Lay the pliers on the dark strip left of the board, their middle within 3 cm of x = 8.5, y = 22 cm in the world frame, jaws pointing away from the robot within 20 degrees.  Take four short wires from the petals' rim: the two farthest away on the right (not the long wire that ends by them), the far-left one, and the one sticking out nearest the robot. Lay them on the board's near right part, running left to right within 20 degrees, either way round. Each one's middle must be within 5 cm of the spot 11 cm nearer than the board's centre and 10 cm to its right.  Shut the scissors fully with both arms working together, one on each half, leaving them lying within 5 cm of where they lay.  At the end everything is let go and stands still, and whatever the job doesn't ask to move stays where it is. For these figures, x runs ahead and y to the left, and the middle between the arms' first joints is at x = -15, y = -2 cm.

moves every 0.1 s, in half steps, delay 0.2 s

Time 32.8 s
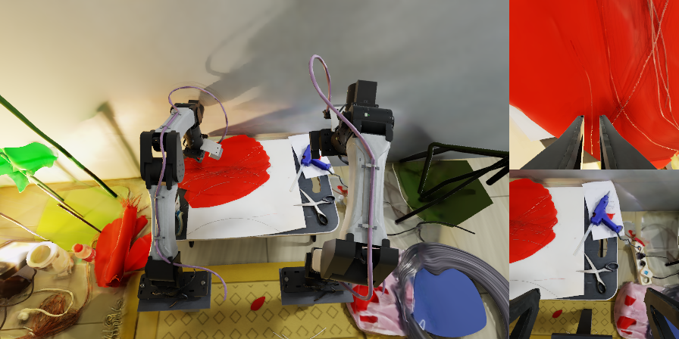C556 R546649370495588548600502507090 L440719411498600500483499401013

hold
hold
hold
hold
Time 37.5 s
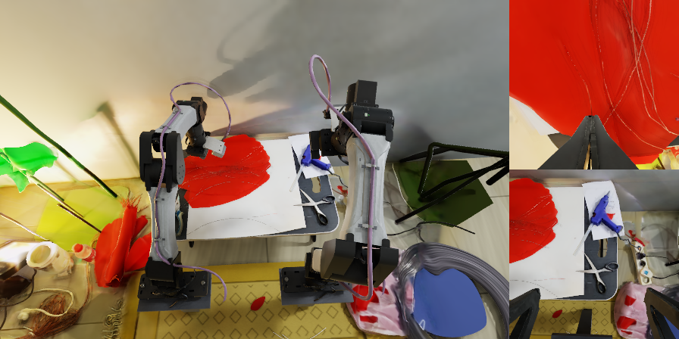C556 R546649370495588548600502507090 L444714410499600502484502401000

L500504502
L500504502
L500504502
L500504502
L498504502
L498504502
L500504502
L500504502
L500504502
L498504502
L500504502
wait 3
L522494484
L543486466500498500500
L545484464
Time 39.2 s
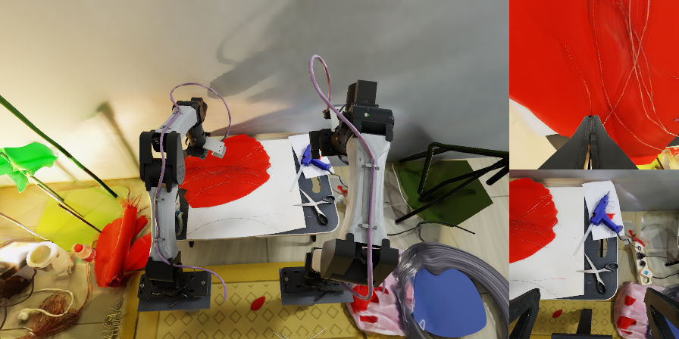C556 R546649370495588548600502507090 L444715409499600502483501401000

L554468461
L555456465510492499500
L560456455510490499500
L551462466510492499500
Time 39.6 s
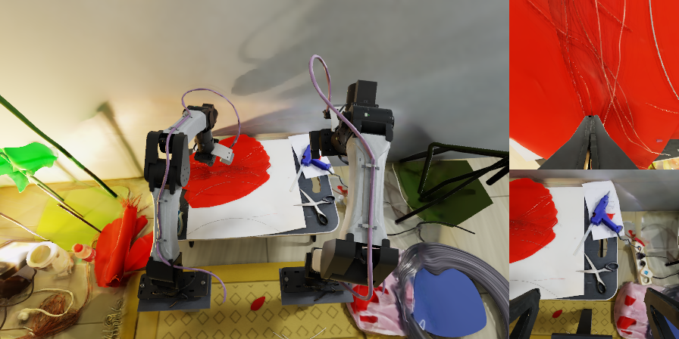C556 R546649370495588548600502507090 L454716400498600497483497402000

L551470466508490499500
L553474465508490499500
L560476453508490499500
L549472464508492499500
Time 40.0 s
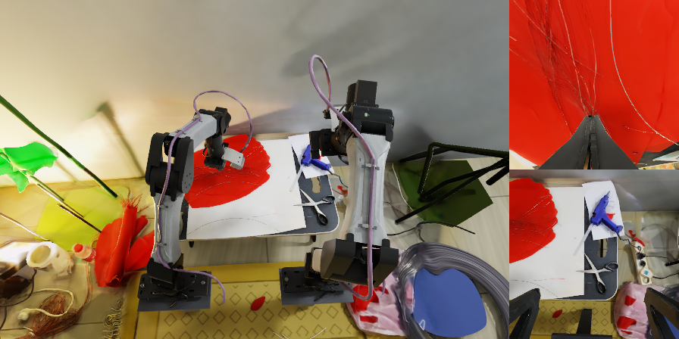C556 R546649370495588548600502507090 L463715393498600497484497401000

L551472464510490499500
L553476465510488499500
L558480453508488499500
L549480464508490497500
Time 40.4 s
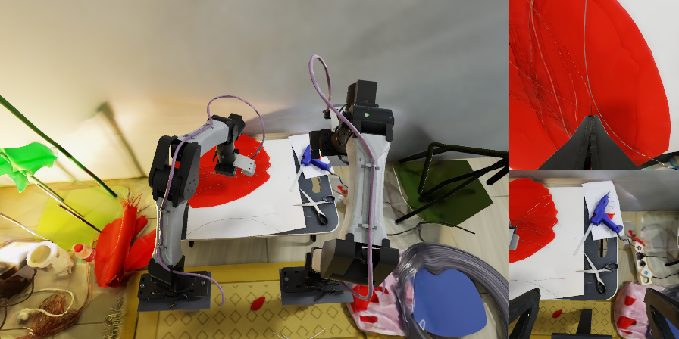C556 R546649370495588548600502507090 L473714386497600497485497401000

L551480464508490497500
L554482463508488497500
L562484455506488497500
L551484464506490497500
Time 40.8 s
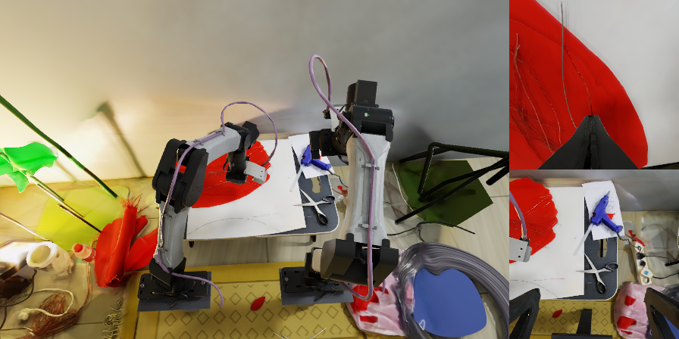C556 R546649370495588548600502507090 L482715379497600497487497401000

L551486464508490497500
L552490461507488495500
L558494453507488495500
L551490464507490495500
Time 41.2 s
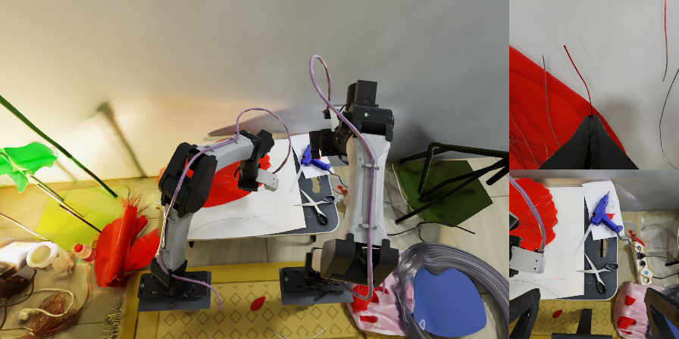C556 R546649370495588548600502507090 L491716371496600497489497401000

L551496466507490495500
L547502470507488495500
L545508470507488495500
L543514468504490496500
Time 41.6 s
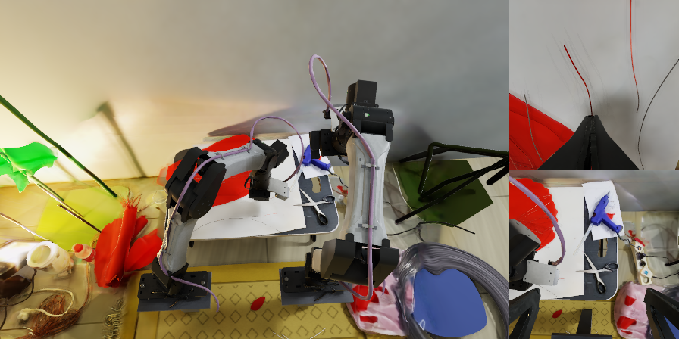C556 R546649370495588548600502507090 L499717366496600499490498401000

L532514475502492496500
L519520486502492498500
L511526491500492500500
L505530490500492500500
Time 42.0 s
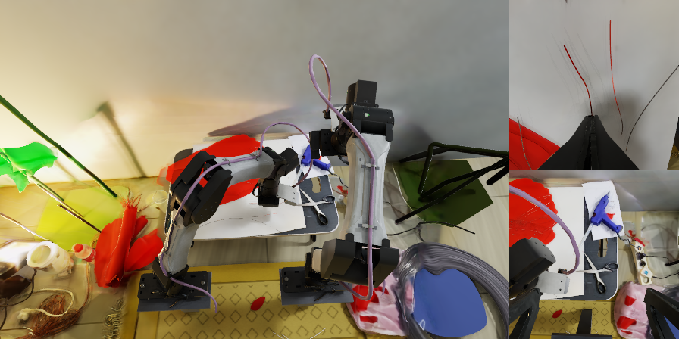C556 R546649370495588548600502507090 L506719362498600501492501400000

L505528490
L505524490
L507522493
L507524493
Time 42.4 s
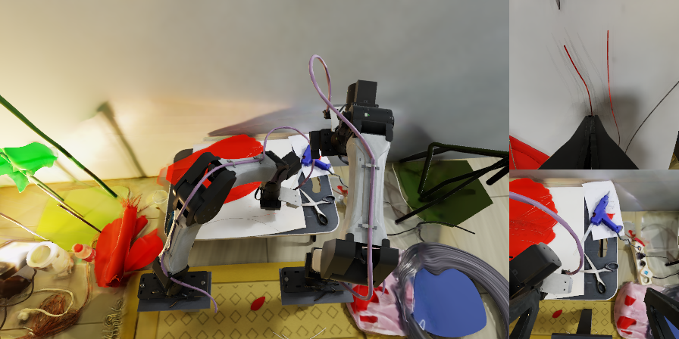C556 R546649370495588548600502507090 L507722360498600501494500400000

L505520492
L501516494
L498510496
L496508496
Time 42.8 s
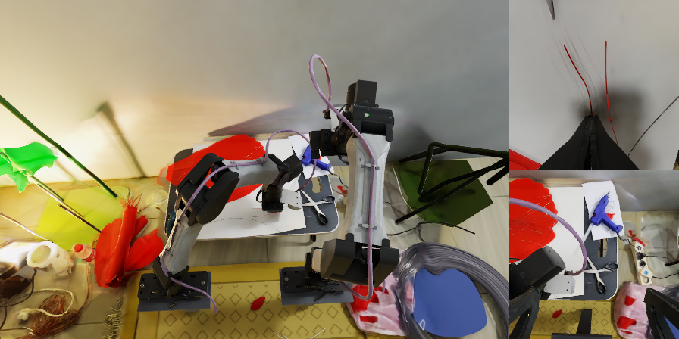C556 R546649370495588548600502507090 L508724360498600501494501400000

L496508496
L496508496
L496506498
hold
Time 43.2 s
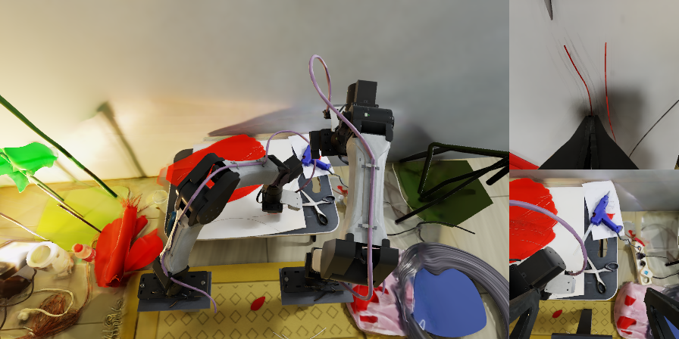C556 R546649370495588548600502507090 L508725359498600501495501400000

hold
hold
hold
L500498500498500500514
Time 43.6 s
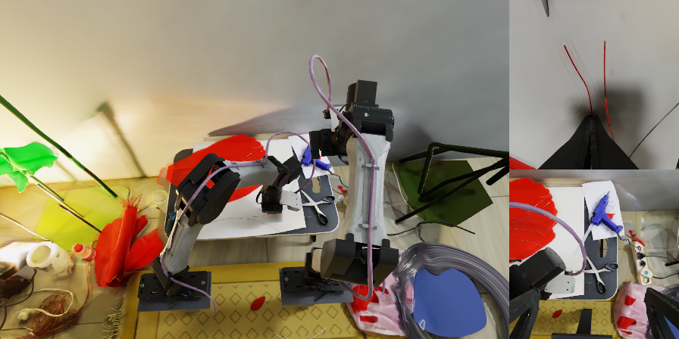C556 R546649370495588548600502507090 L508725359498600501495501400000

L500498500498500500513
L500498500498500500510
hold
hold
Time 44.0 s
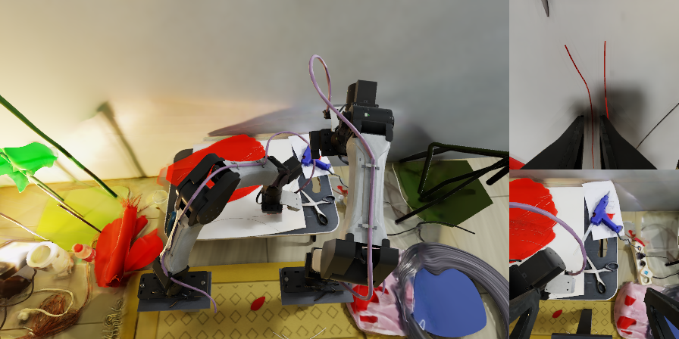C556 R546649370495588548600502507090 L508725359498600501495501400013

hold
L499478508500496500500
L496458518500492498500
L494446544503484494500
L486442565503474490500
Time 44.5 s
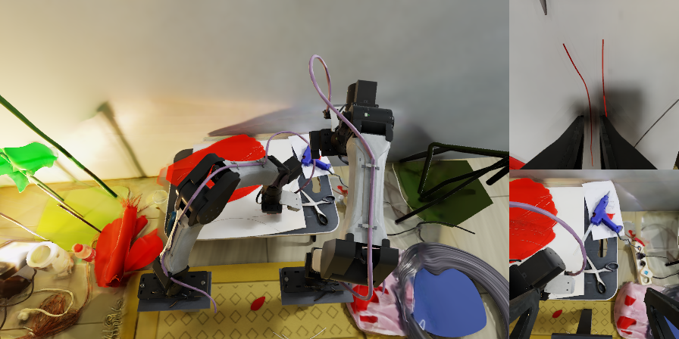C556 R546649370495588548600502507090 L508723360498600500496500400013

L479442580505470490500
L483458557503478492500
L485470553501478494500
L483480557499476494500
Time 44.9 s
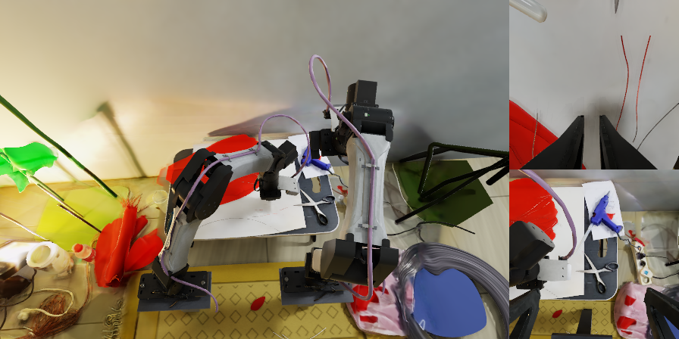C556 R546649370495588548600502507090 L506715371503600503509503400013

L481480575501472492500
L482486561501478492500
L480492560501478492500
L484494563501476492500
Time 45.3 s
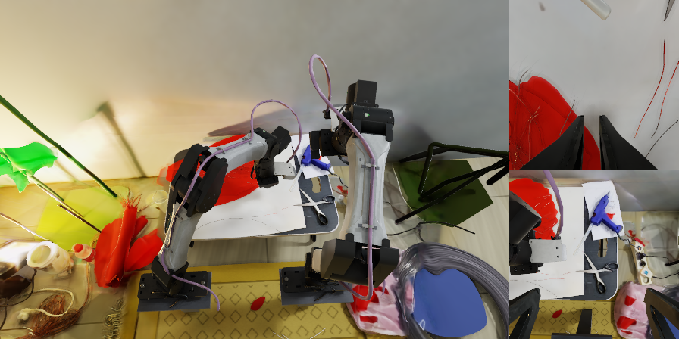C556 R546649370495588548600502507090 L502713382506600504522503403013

L485494579503472490500
L486494563503478492500
L482496565503476492500
L484498569501476492500
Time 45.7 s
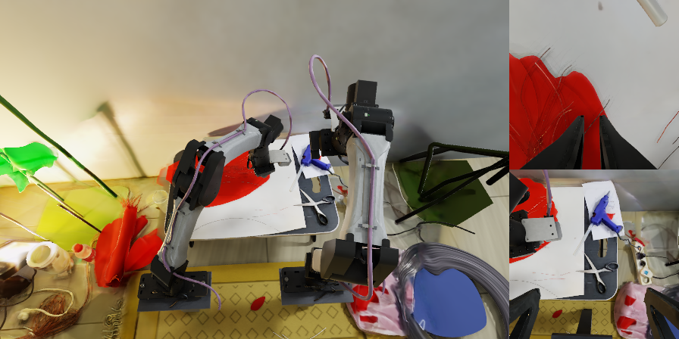C556 R546649370495588548600502507090 L501712392509599506532503405013

L484502583503472490500
L484502563503478492500
L481508558501478494500
L485508555501478492500
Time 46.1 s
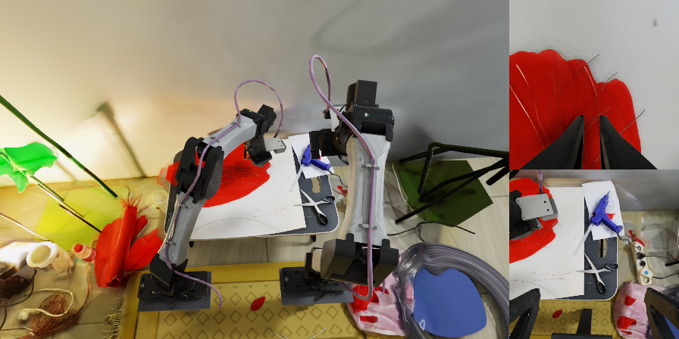C556 R546649370495588548600502507090 L498713403512599509544503410013

L490510563503478490500
L487514555501480492500
L486510545501482494500
L491510533501484494500
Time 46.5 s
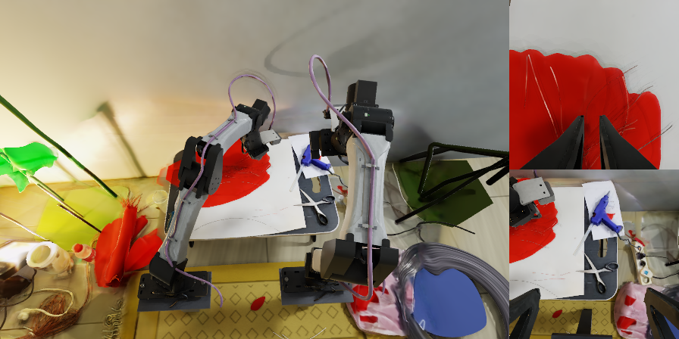C556 R546649370495588548600502507090 L496715412514598511552502415013

L496512524501486494500
L498512522503488494500
L498512524505488494500
L498512526505488494500
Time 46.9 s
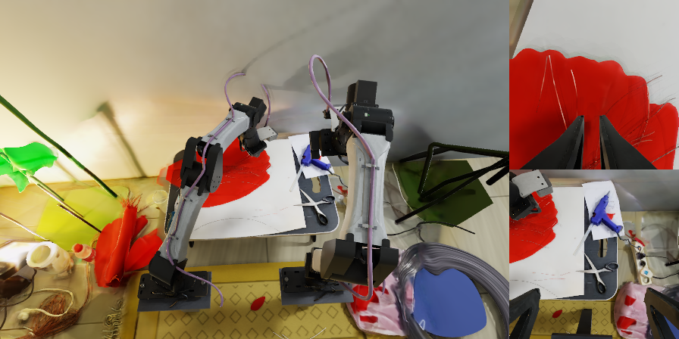C556 R546649370495588548600502507090 L495717415514598510558500418013

L495514528507488495500
L495516528505488494500
L498512526507492495500
L498510520504494496500
